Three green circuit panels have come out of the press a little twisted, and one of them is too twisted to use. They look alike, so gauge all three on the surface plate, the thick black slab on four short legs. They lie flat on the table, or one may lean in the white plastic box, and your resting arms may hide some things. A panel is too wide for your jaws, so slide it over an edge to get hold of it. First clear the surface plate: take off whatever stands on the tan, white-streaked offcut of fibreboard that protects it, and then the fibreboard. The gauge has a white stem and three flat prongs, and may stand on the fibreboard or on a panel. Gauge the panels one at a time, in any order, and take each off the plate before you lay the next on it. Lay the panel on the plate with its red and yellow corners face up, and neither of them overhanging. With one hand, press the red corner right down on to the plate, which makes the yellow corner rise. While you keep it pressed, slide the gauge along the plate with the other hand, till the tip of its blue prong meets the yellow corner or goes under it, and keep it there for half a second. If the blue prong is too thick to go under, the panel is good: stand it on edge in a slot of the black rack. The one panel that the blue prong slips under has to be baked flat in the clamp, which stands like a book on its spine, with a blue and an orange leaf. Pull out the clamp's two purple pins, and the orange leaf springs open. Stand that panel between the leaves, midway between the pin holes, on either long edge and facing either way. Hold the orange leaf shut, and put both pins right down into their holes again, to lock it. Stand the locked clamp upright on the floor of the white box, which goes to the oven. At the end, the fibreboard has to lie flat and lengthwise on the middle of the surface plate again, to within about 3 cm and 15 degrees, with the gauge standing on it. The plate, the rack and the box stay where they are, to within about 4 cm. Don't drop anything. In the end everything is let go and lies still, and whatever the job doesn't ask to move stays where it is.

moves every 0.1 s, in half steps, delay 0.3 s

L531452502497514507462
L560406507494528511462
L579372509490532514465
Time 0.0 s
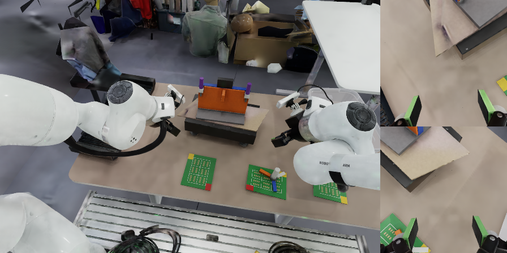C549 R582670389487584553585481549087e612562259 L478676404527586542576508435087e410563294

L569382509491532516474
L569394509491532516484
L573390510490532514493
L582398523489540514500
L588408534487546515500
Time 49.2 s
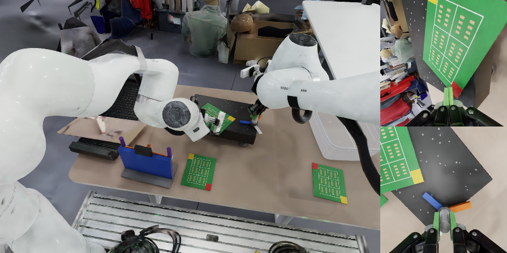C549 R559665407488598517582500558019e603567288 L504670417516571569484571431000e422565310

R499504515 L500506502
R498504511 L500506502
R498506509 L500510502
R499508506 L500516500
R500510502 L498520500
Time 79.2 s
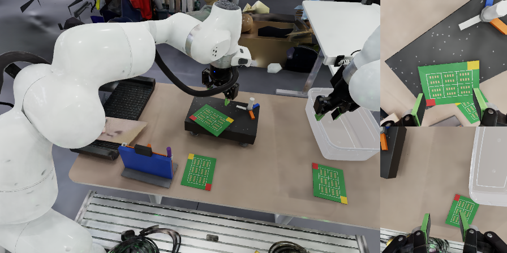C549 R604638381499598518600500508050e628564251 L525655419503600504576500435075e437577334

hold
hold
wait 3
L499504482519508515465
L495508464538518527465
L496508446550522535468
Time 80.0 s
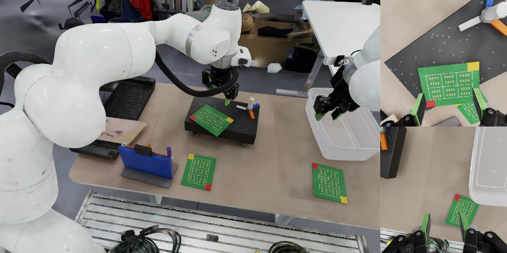C549 R604638381499598518600500508050e628564251 L526655419503600504576500435075e437577333

L489508453547522534478
L486510468546524530487
L491510463546526528495
L489506453548530525500
L489504455545534524500
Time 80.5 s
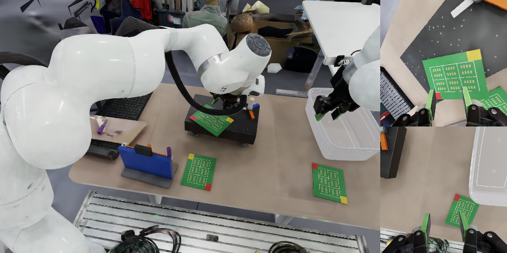C549 R604638381499598518600500508050e628564251 L525657410483591538558541429042e437572322

L492508457542538518500
L492508457539542515500
L493508454537546511500
L491508453534548510500
L493506454534550508500
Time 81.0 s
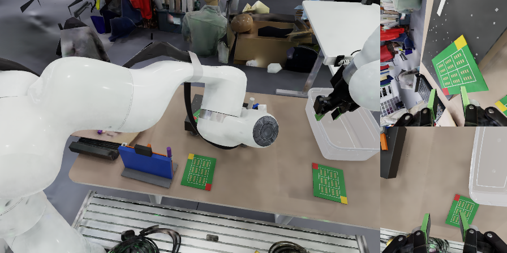C549 R604638381499598518600500508050e628564251 L524659399484564575523577440039e433567309

L493506454534550508500
L495504473519528504500
L495502493504508499500
L503494507
hold
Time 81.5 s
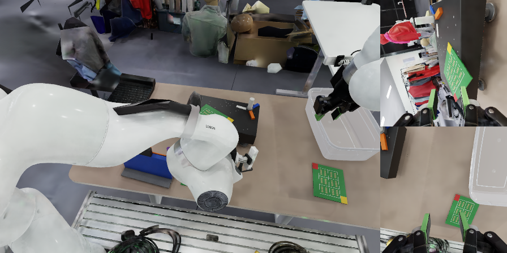C549 R604638381499598518600500508050e628564251 L523661387516538591494592462039e425564298

hold
hold
hold
hold
L500530510
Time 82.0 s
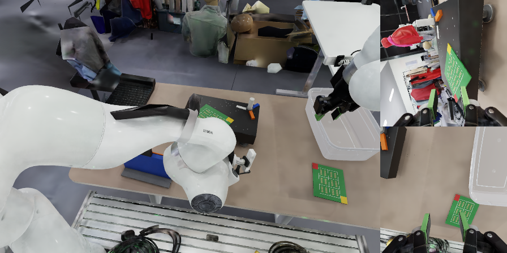C549 R604638381499598518600500508050e628564251 L523661387517538591493592462039e424564298

L502558520
L506570531
L511552537
L511524535
L506516529
L508512529
L508512531
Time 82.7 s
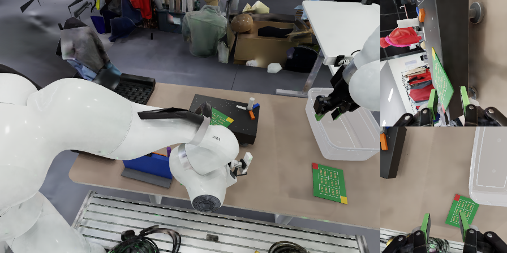C549 R604638381499598518600500508050e628564251 L523673393517538591493592463039e432566307

L506510521
L503502507
L502498498500500500460
L500498498500500500460
L498498500500500500464
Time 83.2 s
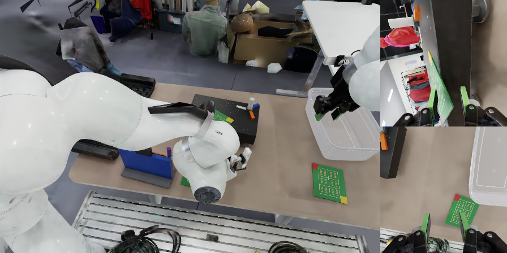C549 R604638381499598518600500508050e628564251 L524676399517538591493593463039e435568312

L500498500500500500473
L500498500500500500482
L498510498498500500486
L498510498498500500487
L498510498498500500487
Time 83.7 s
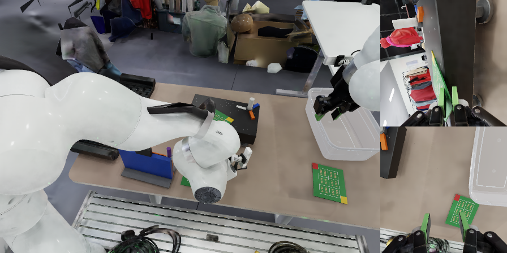C549 R604638381499598518600500508050e628564251 L525675399517537591493593464013e434568312

L498510498
L498510498
L498510498
L498510498
L499472504
L500434510
L501402516
L501406514498500500491
L501456506
L503480506
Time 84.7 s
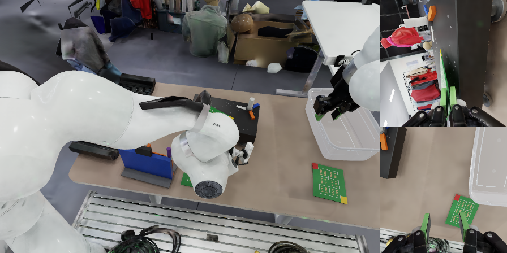C549 R604638381499598518600500508050e628564251 L525666400517537591493593464006e431567309

L500502502
L500496502
L502490502
L502490502
L502494502
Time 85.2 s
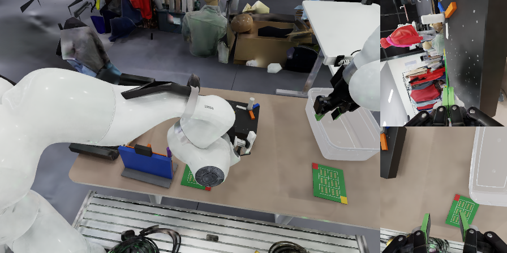C549 R604638381499598518600500508050e628564251 L525658401517539590493592462003e427565304

hold
hold
hold
R444504494498504500482 L443494509498476490497
R389508487494510501482 L388490519494452481497
R356512483494510499485 L357488517492444481497
